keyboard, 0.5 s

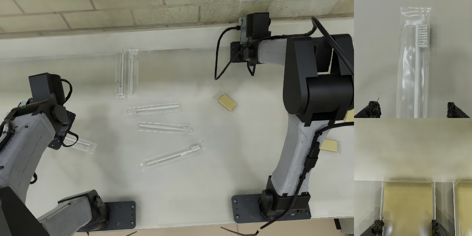R 208 688 540, -3 79 61, 100 0 5, 34. L -360 624 222, -49 86 16, 30 0 95, 47. Camera 702, -2 92 39, 100 2 0

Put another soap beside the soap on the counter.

R> r4 s1 z15 L> s1
